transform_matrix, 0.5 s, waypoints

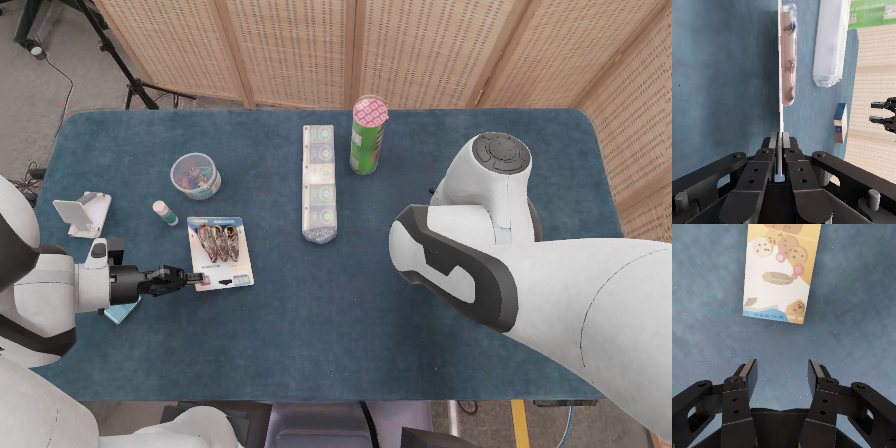R 434 -138 131, 0 3 -100, -90 44 2, 46. L 305 333 62, 33 -80 -50, 20 -46 87, 3. Camera 152 3 862, 37 7 -93, 15 -99 -1
right matrix: -0.442 -0.897 -0.002 0.434 -0.896 0.442 0.031 -0.138 -0.027 0.016 -1.000 0.131; gripper: 0.046
left matrix: 0.922 0.196 0.334 0.305 0.388 -0.459 -0.800 0.333 -0.004 0.867 -0.499 0.062; gripper: 0.003

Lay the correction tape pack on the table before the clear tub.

right matrix: -0.550 -0.835 0.002 0.445 -0.835 0.550 0.000 -0.150 -0.001 -0.002 -1.000 0.101
left matrix: 0.921 0.197 0.337 0.306 0.390 -0.461 -0.797 0.334 -0.001 0.865 -0.501 0.061; gripper: 0.000
